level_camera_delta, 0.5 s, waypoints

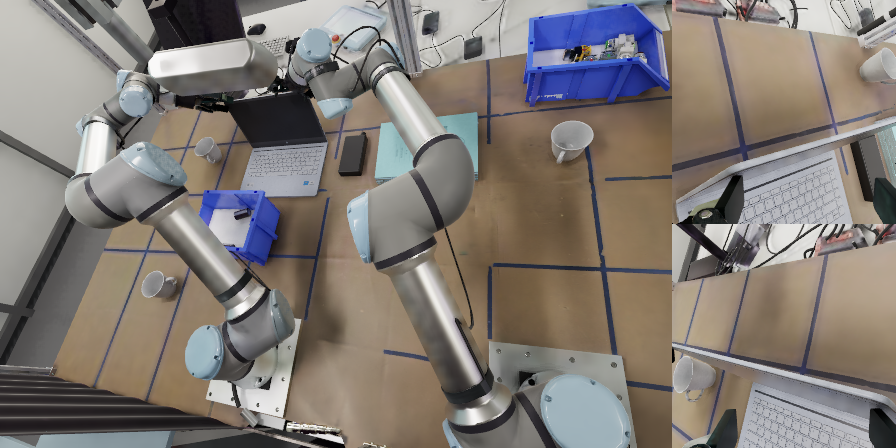R -404 700 831, -59 71 39, 79 60 9, 88. L -628 702 872, 68 71 15, 71 -60 -37, 87. Camera 927, -30 84 44, 94 34 0

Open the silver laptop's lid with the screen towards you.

R503505507501500499500 L501502508499500500500
